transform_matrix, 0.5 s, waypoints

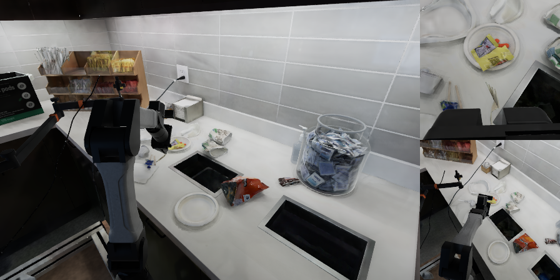R 324 330 89, 48 47 -74, 67 -74 -3, 2. Camera -54 -352 575, 60 63 -49, 72 -69 -2
matrix: 0.561 0.672 0.483 0.324 0.484 -0.740 0.466 0.330 0.671 -0.028 -0.741 0.089; gripper: 0.002

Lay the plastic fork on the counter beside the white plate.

matrix: 0.776 0.114 0.620 0.277 0.040 -0.990 0.131 0.195 0.629 -0.077 -0.773 0.059; gripper: 0.000
